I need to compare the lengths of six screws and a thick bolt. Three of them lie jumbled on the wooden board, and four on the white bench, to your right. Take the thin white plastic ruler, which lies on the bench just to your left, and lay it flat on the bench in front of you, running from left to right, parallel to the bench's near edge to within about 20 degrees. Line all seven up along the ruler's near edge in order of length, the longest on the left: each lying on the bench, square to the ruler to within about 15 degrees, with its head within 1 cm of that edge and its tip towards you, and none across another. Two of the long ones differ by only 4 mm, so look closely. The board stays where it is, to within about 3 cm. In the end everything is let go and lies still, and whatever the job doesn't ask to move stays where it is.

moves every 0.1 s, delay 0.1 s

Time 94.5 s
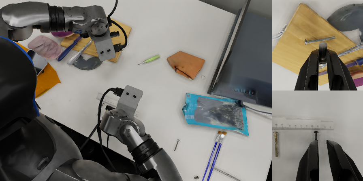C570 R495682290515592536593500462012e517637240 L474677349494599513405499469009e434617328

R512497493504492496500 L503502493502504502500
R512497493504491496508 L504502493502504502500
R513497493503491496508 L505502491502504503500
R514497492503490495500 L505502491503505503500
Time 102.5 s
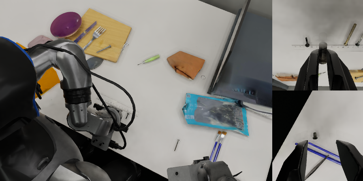C570 R543681247498600501488498599038e521610220 L488683292516591538409499542010e464621307

R505499492497501499500
R505499492497501499500
R505499492497501499500
R505499492498502498500
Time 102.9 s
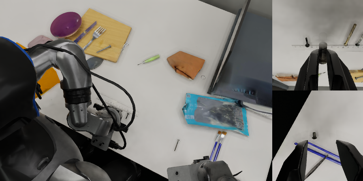C570 R543681247497600502488498599038e521610220 L488683292516591538409499542010e464621307

R505500493498502498500
R505500493498502498500
R505500492498501499500
R504500492
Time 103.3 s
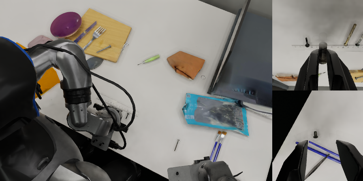C570 R543681247498600501488499599038e521610220 L488683292516591538409499542010e464621307

R504500493
R505499493497502498500
R505499493497502498500
R505499493498502498500
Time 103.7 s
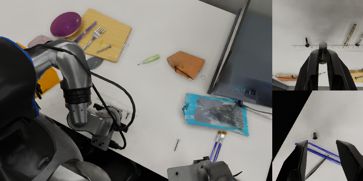C570 R543681247498600501488499599038e521610220 L488683292516591538409499542010e464621307

R505499493
R505499492
R505499492498501499500 L500503501
R505499492497501499500 L500506501
R505499492497501499500 L500508501
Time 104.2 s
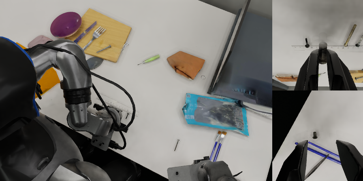C570 R543681247498600501488498599038e521610220 L488683292516591538409499542010e464621307

R505499492498502498500 L500508501500499499500
R505500492498502498500 L501507501
R505500492498502498500 L501507501
R505499493498501499500 L501506502
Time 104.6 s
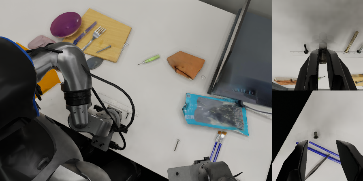C570 R543681246498600501488499599038e521610220 L487686292516591537409499541010e463623307

R504499493498501499500 L500506501
R504499493 L500505501
R505500493498502498500 L501504501
R505500493498502498500 L500505501
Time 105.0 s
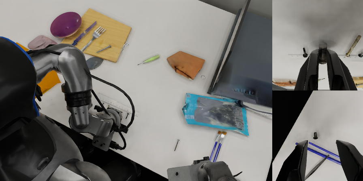C570 R543681247497600501488499599038e521610220 L488688292516591538409499541010e463625307

R505499493498502498500 L500500500
R504499492497501499500 L500500500
R505499492497501499500 L499499499
R505500492497501499500
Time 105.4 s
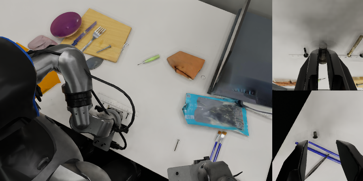C570 R543681247498600501488498599038e521610220 L488688292516591538409500541010e463625306

R505500493498502498500
R505500493498502498500
R505499493498502498500
R505499492497501499500
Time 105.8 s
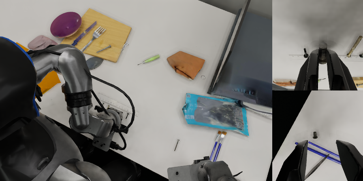C570 R543681247498600501488499599038e521610220 L488688292516591538409499541010e463625306

R505499492497501499500
R505500491497501499494
R505502490497501498494
R505502490497501498488
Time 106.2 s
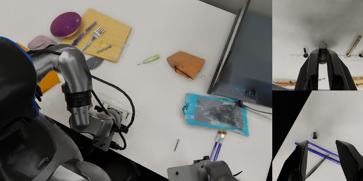C570 R543681247498600501487499599036e521610220 L488688292516591538409499541010e463625307

R505503489497500498488
R504504490497500499489
R504504489497500499494
R505503488497500499500
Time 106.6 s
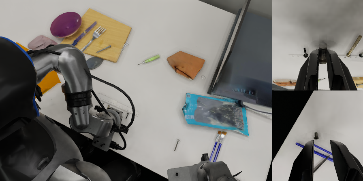C570 R543682246498600501486499599022e521610220 L488688292516591538409499541010e463625307

R506502489497500498500
R505503488497500498500
R504504488497501499500
R504504488497501499500
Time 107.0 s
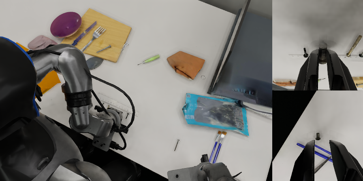C570 R543682246498600500485499599020e521611220 L488688292516591538409499541010e463625307

R505504489496501499500
R505503488496500498500
R505503488496500498500
R506502488497500498500
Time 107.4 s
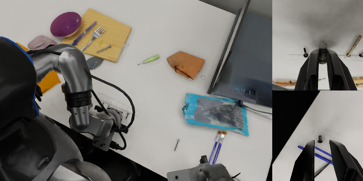C570 R543684245498600500484500599020e521612220 L488688292516591538409499541010e463625307

R505503488497500498500
R505504488497500499500
R504503488496500499500
R504503488496501499500
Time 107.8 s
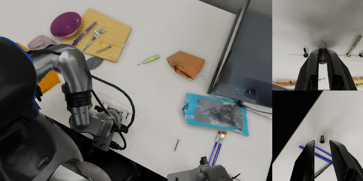C570 R544685244499600500482500598020e521612220 L488688292516591538409499541010e463625307

R505503490497501498500
R505504491497501498500
R505504491497502498500
R505504490497502498500
